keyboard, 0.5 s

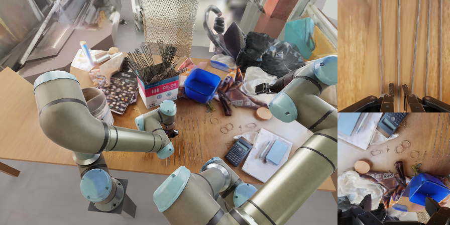R 431 575 500, 4 87 49, -100 0 9, 88. L 14 980 488, 1 100 0, 100 -1 -2, 15. Camera 997, 2 82 57, 100 -3 0

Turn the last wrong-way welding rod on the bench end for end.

L> d1 f2 x15
